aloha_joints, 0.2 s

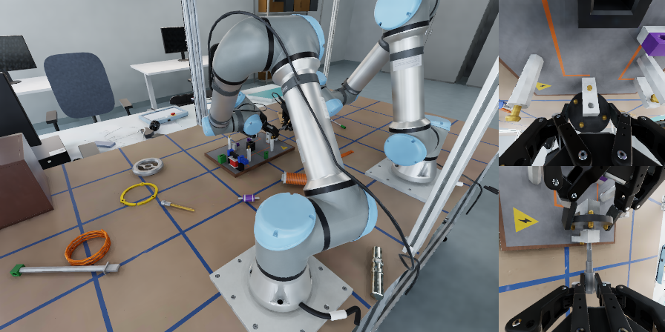R joints 90 -72 129 -179 -89 -91, 568 -234 67, 50 1 -87, 87 3 50, 18. L joints -108 -130 -98 -23 49 243, 569 -141 59, 3 -71 -70, 100 3 1, 70. Camera -235 641 579, 66 -52 -54, -63 -78 -1
[-1.885, -2.269, -1.704, -0.402, 0.847, 4.238, 0.80, 1.574, -1.252, 2.250, -3.122, -1.557, -1.591, 0.21]

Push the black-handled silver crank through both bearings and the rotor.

[-1.885, -2.269, -1.704, -0.402, 0.847, 4.238, 0.35, 1.581, -1.251, 2.249, -3.123, -1.561, -1.584, 0.00]
